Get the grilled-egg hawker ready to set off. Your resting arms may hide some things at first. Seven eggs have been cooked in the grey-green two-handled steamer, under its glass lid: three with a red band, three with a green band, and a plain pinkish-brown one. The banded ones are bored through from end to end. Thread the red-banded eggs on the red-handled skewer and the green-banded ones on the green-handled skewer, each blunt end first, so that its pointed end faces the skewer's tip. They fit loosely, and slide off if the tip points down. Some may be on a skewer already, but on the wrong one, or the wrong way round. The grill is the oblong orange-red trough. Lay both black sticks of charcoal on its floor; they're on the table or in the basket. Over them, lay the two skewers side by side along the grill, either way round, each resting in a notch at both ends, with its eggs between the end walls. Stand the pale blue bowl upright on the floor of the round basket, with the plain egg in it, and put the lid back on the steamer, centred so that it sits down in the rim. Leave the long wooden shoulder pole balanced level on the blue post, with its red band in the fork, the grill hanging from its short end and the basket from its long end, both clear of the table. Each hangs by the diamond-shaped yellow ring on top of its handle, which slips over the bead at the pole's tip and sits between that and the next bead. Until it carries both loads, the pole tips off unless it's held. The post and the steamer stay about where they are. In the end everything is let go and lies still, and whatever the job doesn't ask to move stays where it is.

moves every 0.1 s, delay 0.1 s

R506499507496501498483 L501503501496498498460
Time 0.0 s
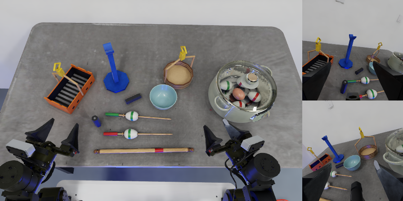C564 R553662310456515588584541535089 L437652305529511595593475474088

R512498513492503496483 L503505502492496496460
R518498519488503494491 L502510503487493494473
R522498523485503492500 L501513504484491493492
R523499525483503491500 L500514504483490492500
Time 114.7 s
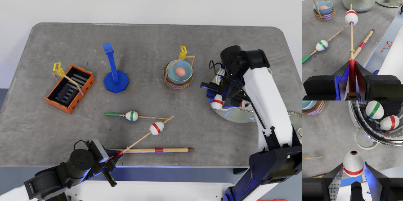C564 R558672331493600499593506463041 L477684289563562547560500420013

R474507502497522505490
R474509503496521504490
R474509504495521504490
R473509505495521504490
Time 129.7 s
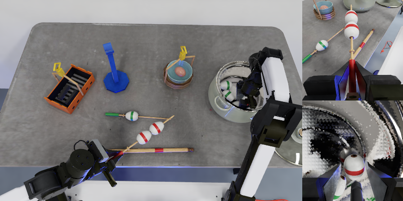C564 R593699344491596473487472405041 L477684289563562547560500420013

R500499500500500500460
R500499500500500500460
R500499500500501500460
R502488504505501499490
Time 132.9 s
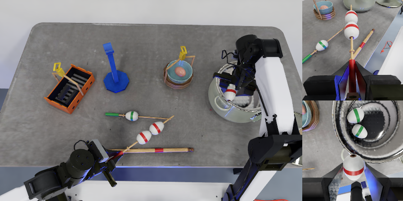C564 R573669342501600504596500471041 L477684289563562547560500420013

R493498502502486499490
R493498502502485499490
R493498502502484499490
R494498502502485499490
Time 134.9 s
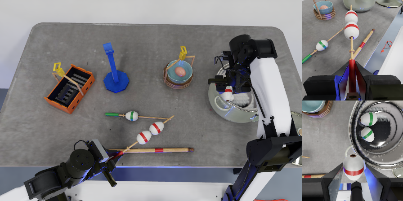C564 R569669342502600505600498499041 L477684289563562547560500420013

hold
R496502499500493500490
R492502498500485499490
R489502497500479498490
R489501497500478498490
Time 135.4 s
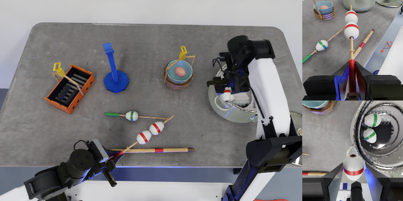C564 R568669341502600505599497511041 L477684289563562547560500420013

R489501498500478498490
R489501498499479498490
R489501497499478499490
R490501497499478499490
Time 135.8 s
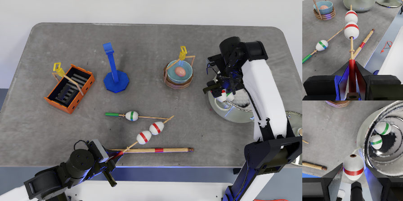C564 R563669340503600506593495537041 L477684289563562547560500420013

R489502497499478498490
R489502497500478498490
R489502497500478498490
R489502497500479499490
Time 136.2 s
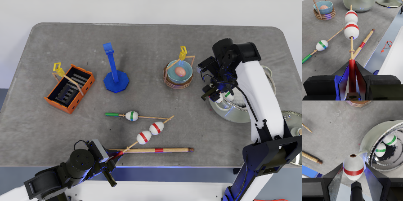C564 R559670339504600506577493564041 L477684289563562547560500420013

R489503497499479499490
R489503497499478499490
R489503497499478498490
R488503497499478498490
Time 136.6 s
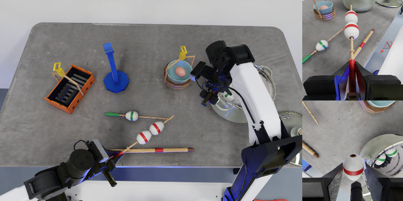C564 R556671338505600506556492582041 L477684289563562547560500420013

R488504497499478499490
R489505497499479499490
R489504497499479499490
R488504497499478499490
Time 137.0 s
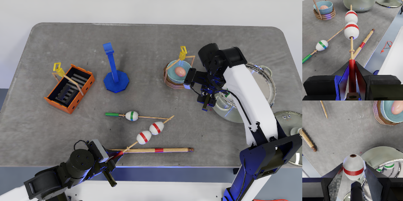C564 R552673338506600506532492594041 L477684289563562547560500420013

R488505497499478499490
R489505496499478498490
R489505496499478498490
R488505497499478499490
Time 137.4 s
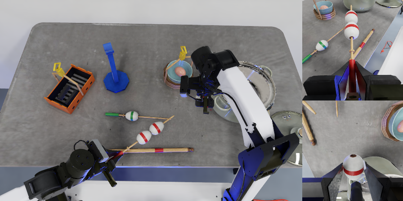C564 R548675337507600507508492599041 L477684289563562547560500420013

R489506497499479499490
R489506496499478499490
R488506496499478498490
R488506496499478498490
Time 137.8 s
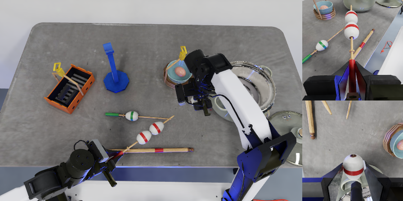C564 R544677336507599509477493597041 L477684289563562547560500420013

R488506495498479499490
R487506495498479499490
R484506491498482499490
R482506489498487499490
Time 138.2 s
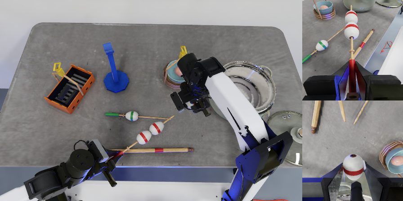C564 R540679335507599509456495590041 L477684289563562547560500420013

R484504489499491499490
R487503491499493500490
R493502493499496500490
R494501494
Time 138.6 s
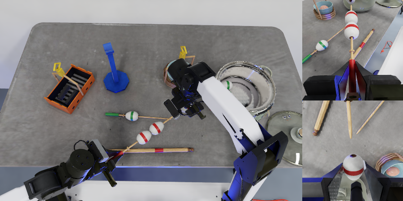C564 R534680332507599509445496584041 L477684289563562547560500420013

R494501493
R493501492
R493501492
R493500493
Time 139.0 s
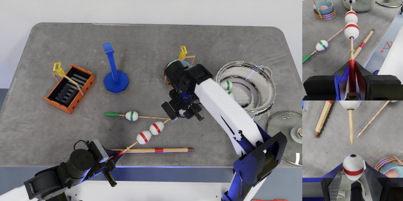C564 R532680331507599510444496582041 L477684289563562547560500420013

R494500493
R497501495
R499501496
R500500497
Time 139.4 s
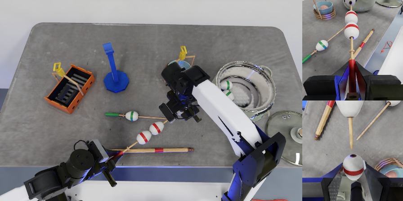C564 R530681329507599510444496582041 L477684289563562547560500420013

R500500497
R500500497
R499500497
R499500497
R500500497
R500500497
R500500497
R499500497
R499500497
R499500497
R499502497
R498504496
R498503497
R498501499
hold
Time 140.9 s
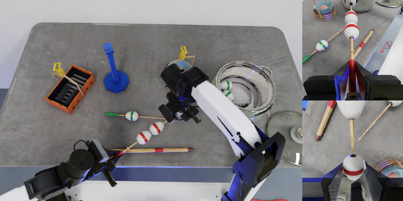C564 R530681329508599509444497583041 L477684289563562547560500420013

hold
hold
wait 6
R499501499501500500506
R498501498
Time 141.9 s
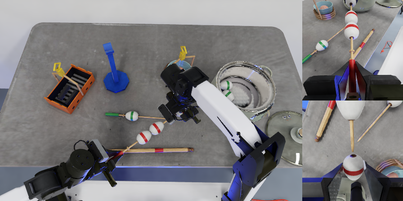C564 R530681329507599509444496583041 L477684289563562547560500420013

R498500498
R499500498
R499500498
R499500498
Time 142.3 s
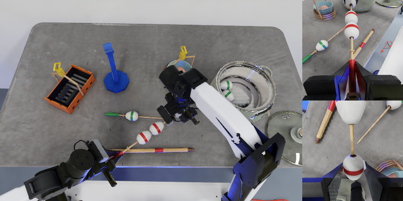C564 R529682328506599509444496583041 L477684289563562547560500420013

R499500499
R499500498
R498500498
R497500497
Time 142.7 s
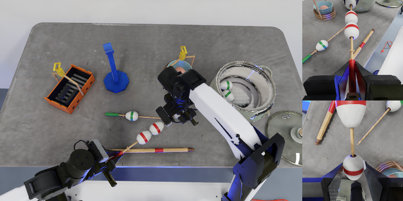C564 R527682327506599509444496583041 L477684289563562547560500420013

R497500497
R496500496
R495501495
R494501494
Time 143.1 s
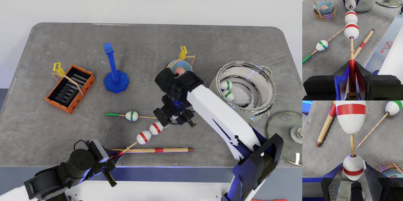C564 R525682325506599510444495583041 L477684289563562547560500420013

R492501493
R491501492
R489501491
R488502491
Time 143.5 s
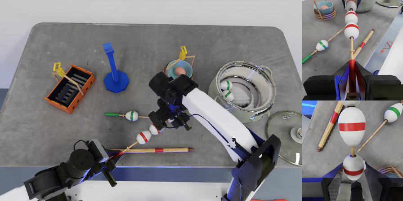C564 R521682322506599510444495582041 L477684289563562548560500420013

R488502490
R488501490
R489501491
R490501492
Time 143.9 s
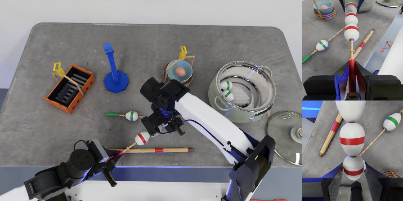C564 R516682318506599510444495583041 L477684289563562547560500420013

R491501493
R495501496
R496500497
R495500497
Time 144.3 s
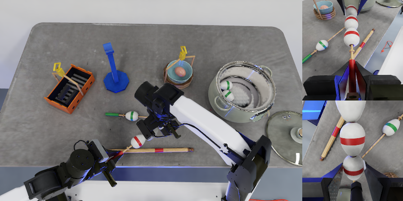C564 R513682316507599510444495583041 L477684289563562547560500420013

R494501495
R493501495
R494501496
R497501497
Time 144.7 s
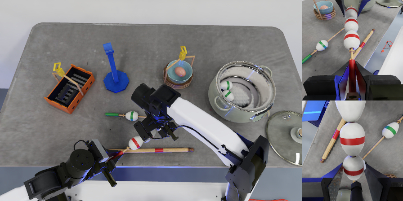C564 R511683314507599510444496583041 L477684289563562548560500420013

hold
hold
hold
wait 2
R499500500500500500517
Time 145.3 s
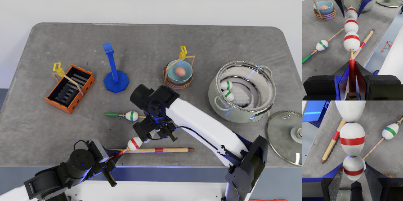C564 R511683314507599510444495583041 L477684289563562548560500420013

R499500500499500500517
R500500500499500500511
hold
hold
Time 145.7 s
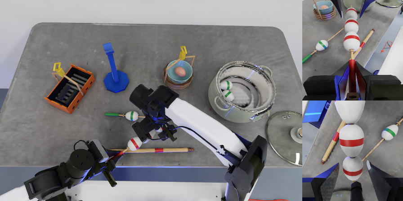C564 R510683314506599509444496583057 L477684289563562547560500420013

hold
hold
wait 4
R499488500
R499476498
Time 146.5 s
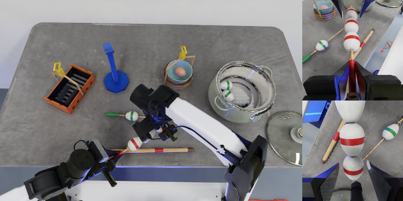C564 R510681314507599509444496583057 L477684289563562547560500420013

R510473504501499500500
R520476511501498500500
R522479514501498501500
R524484517501498502500
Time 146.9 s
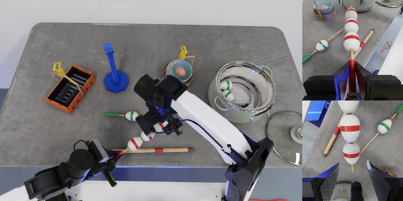C564 R515671318505599511445494583057 L477684289563562547560500420013

R527489519501497502500
R529491522501497503500
R528491522501496503500
R527491522502496504500
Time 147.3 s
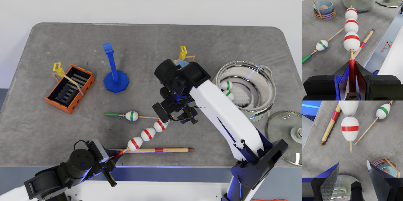C564 R527668326502599511444492582057 L477684289563562547560500420013

R527490522502496503500
R527490522502496503500 L491496501500498500490
R527491522502496503500 L483492503500497500490
R524494519501496503500 L480491504500497501490
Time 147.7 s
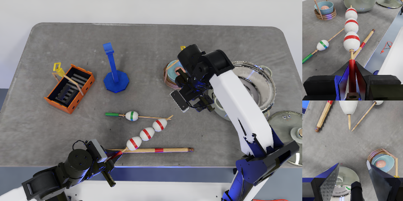C564 R537664335498599514443487581057 L475683290563561549562499421013

R517495513500497502500 L475491504499497502490
R511497508500497501500 L470489503499497502490
R510497507 L467488504499497501490
R506498504 L480494500
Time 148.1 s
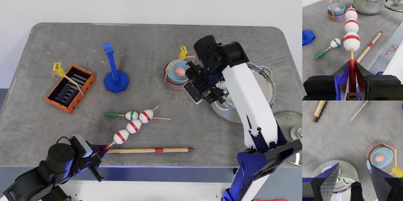C564 R544662340496599515441485579057 L464677293558561554568500427013

R502500501 L481496498499500501490
L474494499498499500490
L467492503499497500490
L482496499
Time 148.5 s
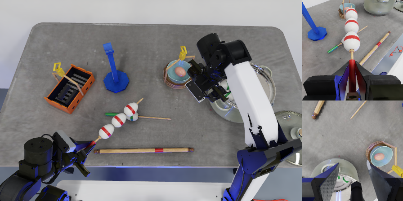C564 R545662341496599515441485579057 L452674295553561558574500433013

L484498496499504499490
L477497499499501498490
L470497501499499498490
L487498497499503497490
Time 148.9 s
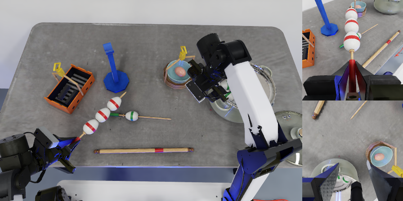C564 R545662341495599515440485579057 L438672298547564561579501439013

L489498497501504496490
L481497500501501494490
L474499503501498494490
L489497501502501494490
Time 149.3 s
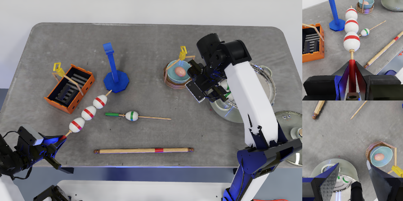C564 R545662341495599515440485579057 L428673299545565562581501441013

L490497502503501494490
L482499504503498493490
L474502506503496493490
L488498505503498493490
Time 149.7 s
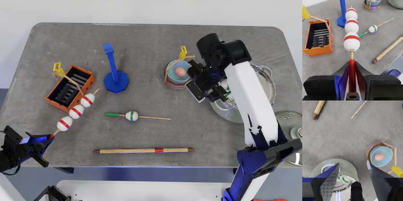C564 R545662341495599515440485579057 L417675300542565563583501444013

L489500506504498494490
L482503507504496493490
L475507508503495493490
L487502506504497494490
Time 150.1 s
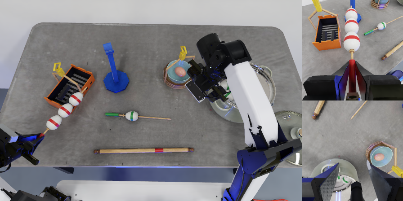C564 R545662341495599515440485579057 L407678302539565565585501448013

L489504506504497494490
L484509508504496493490
L477513509504495493490
L488505507504497493490
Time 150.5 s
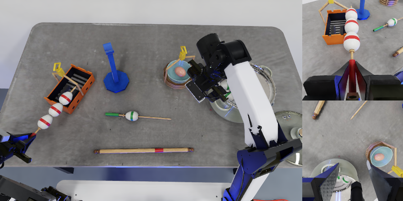C564 R545662341495599515440485579057 L395685304535565568588502453013

L490505510504497493490
L486509514504495493490
L486510513503495493490
L500503521503497493490
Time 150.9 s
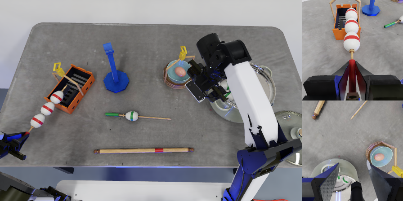C564 R545662341495599515440485579057 L387690307531564570590504457013

L514499530502498493490
L520497534501498493490
L520497533499498494490
L522498532499498494490
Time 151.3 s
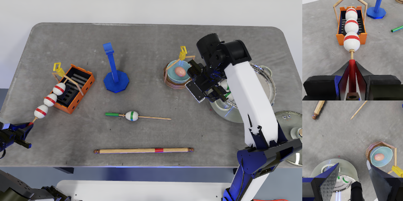C564 R545662341495599515440485579057 L390690318531564570590504457013

L523499532499498494490
L522499531499499494490
L520500527499499495490
L516501520499499495490
